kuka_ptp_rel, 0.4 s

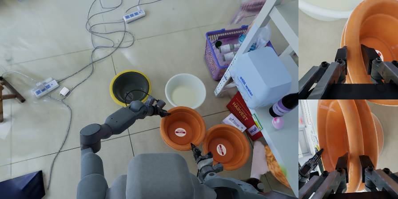R joints -79 30 -24 101 144 27 -23, 322 -257 139, 81 21 -54, -52 -16 -84, 16. L joints 9 -77 60 -50 -74 25 20, 546 -129 136, 16 -68 -71, -72 -58 39, 23. Camera -6 25 1576, 42 -2 -91, -4 -100 0

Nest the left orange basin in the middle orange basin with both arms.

R: PTP_REL {A1 0.02, A2 -0.10, A3 -0.02, A4 0.16, A5 0.01, A6 0.11, A7 -0.23}
R: GRIP(27.7)
L: PTP_REL {A1 -0.15, A2 0.11, A3 0.09, A4 -0.02, A5 0.08, A6 0.06, A7 0.28}
L: GRIP(34.8)
